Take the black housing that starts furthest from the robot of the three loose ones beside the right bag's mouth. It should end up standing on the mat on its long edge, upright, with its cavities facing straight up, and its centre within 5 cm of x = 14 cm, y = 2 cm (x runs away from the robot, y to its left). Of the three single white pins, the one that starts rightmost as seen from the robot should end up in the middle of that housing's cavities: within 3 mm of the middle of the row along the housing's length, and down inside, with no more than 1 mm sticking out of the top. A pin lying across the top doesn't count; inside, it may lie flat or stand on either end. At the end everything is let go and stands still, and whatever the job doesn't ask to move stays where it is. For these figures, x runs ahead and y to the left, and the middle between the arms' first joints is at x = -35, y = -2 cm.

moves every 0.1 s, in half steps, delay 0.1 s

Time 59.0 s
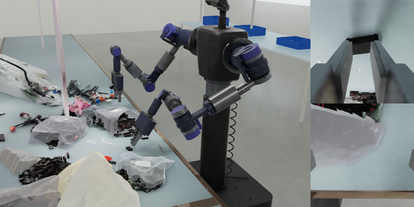C520 R438692798499600499465501594090e490676826 L468713675449584481535500406016e527640605

L500500500500500500507
hold
L500500500500500500507
hold
L500500500500500500507
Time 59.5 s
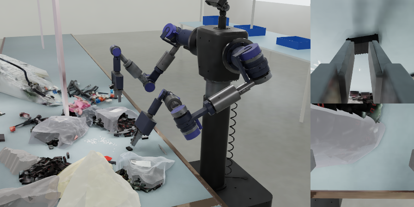C520 R438692798499600499465501594090e490676826 L468713675449584481535500406013e527640605

hold
L500500500500500500507
hold
L500500500500500500507
hold
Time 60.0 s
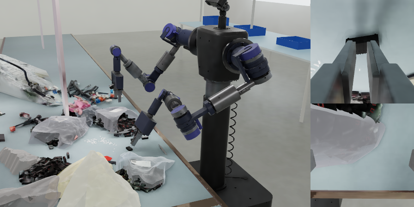C520 R438692798499600499465501594090e490676826 L468713675449584481535500406009e527640605

L500500500500500500507
hold
L500500500500500500507
hold
L500500500500500500507
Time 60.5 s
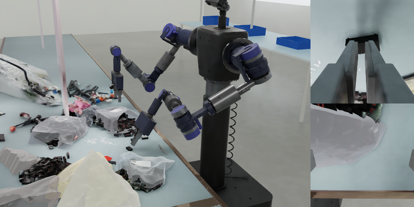C520 R438692798499600499465501594090e490676826 L468713675449584481535500406006e527640605

hold
L500500500500500500507
hold
L500500500500500500507
hold
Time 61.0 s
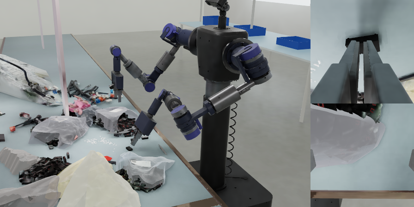C520 R438692798499600499465501594090e490676826 L468713675449584481535500406003e527640605

L500500500500500500507
hold
L500500500500500500507
hold
hold
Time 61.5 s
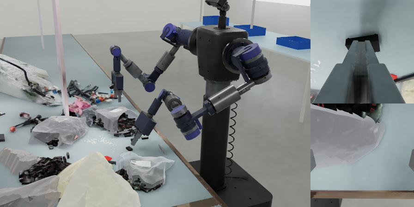C520 R438692798499600499465501594090e490676826 L468713675449584481535500406000e527640605

hold
L496500499507496486540
L491500495515492471540
L489498494517490470536
L491498495517490470515
L491498497518490468500
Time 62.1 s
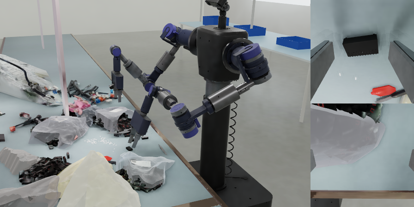C520 R438692798499600499465501594090e490676826 L466713674468594487541502409053e525637604

L491498497518490468500
L491496497517490470500
L491496497515490471500
L494498498509494482500
L496498501510494484500
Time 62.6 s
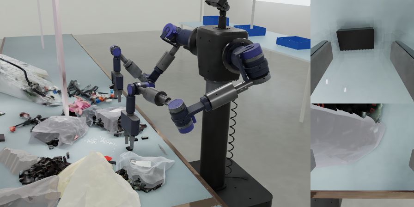C520 R438692798499600499465501594090e490676826 L463713671495600500550502413054e523633605

L494498498512494479500
L494496498511494481500
L496498501511494483500
L494500498509494482500
L494500500508496484500
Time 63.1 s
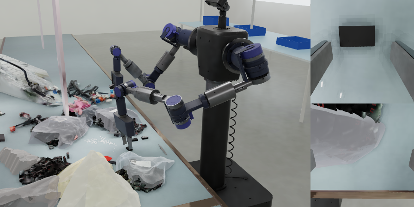C520 R438692798499600499465501594090e490676826 L462713670512599509554501416054e521631609

L497500501505498491500
L499502502502498494500
L498504499
L500502500503498497500
L500504500504498495500
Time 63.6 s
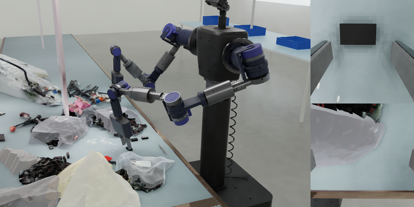C520 R438692798499600499465501594090e490676826 L461714670519597513556500417054e519629614

L498504499
L499502502
L499504502
L500504500
L500504500
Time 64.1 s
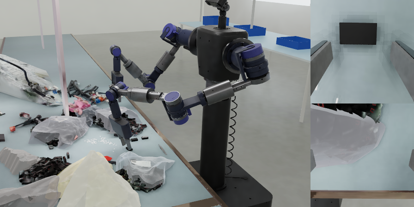C520 R438692798499600499465501594090e490676826 L461714670521597515557500418054e519629615

L500504500
L500506500
L500506500
hold
hold
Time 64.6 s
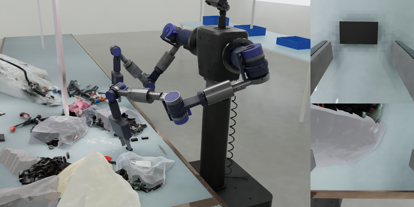C520 R438692798499600499465501594090e490676826 L461715670521597515557500418054e519629616

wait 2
L503502503
L506504506
L507504505
L503502503
L503502503
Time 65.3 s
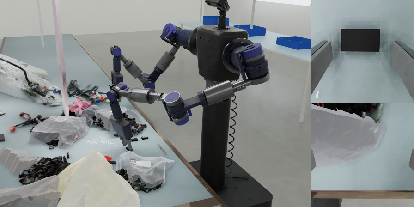C520 R438692798499600499465501594090e490676826 L462716672521597515556500417054e520630616

L505502504
L505504504
L505504504
L503502503500502500500
L501502503
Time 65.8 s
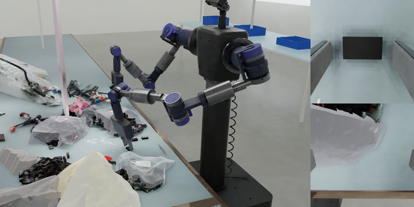C520 R438692798499600499465501594090e490676826 L463716673521597515556500417054e520630616

L503504503
L504504501
L502504501
L501502503
hold
